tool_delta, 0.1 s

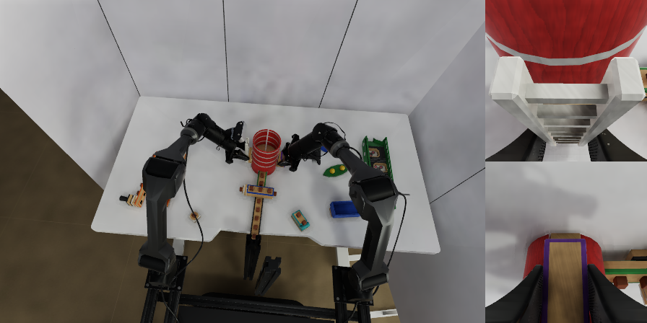R 153 931 535, -50 86 8, -15 0 -99, 31. L 21 922 555, 72 69 -11, -15 0 -99, 31. Camera 993, 1 87 49, 100 -1 0

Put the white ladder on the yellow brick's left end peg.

R500500500500500500469 L500500500500500500469
